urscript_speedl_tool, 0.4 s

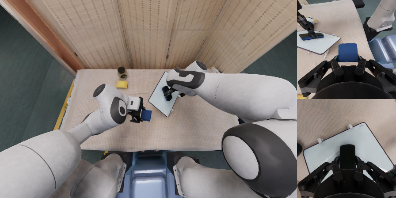R 144 736 348, -36 93 -3, -73 -30 -62, 53. L -41 666 167, 49 87 -9, -15 -1 -99, 62. Camera 854, -1 93 38, 100 1 0

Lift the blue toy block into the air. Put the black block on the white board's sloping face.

speedl(in_tool([0.000, 0.001, 0.000, 0.00, 0.00, -0.01]), a=5) # right
rq_move(215) # right
speedl(in_tool([0.000, 0.000, 0.000, 0.00, 0.00, -0.01]), a=5) # left
rq_move(189) # left
